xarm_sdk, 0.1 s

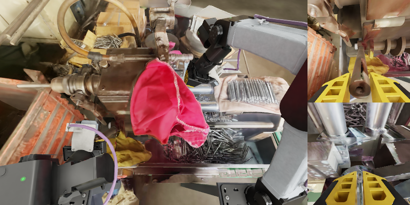R 388 -126 77, -5 39 -92, -100 -1 5, 5. L 149 191 83, 67 3 -75, -2 -100 -7, 26. Camera 48 1 539, 48 1 -88, 1 -100 -1
right.set_servo_cartesian([388.5, -126.1, 77.4, 176.6, 22.9, -90.6])
right.set_gripper_position(45)
left.set_servo_cartesian([148.7, 190.7, 82.5, -175.0, -41.6, -4.7])
left.set_gripper_position(237)

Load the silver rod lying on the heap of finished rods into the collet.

right.set_servo_cartesian([390.2, -102.6, 83.3, 179.2, 23.7, -89.2])
right.set_gripper_position(10)
left.set_servo_cartesian([148.8, 190.7, 82.3, -175.1, -41.6, -4.6])
left.set_gripper_position(0)
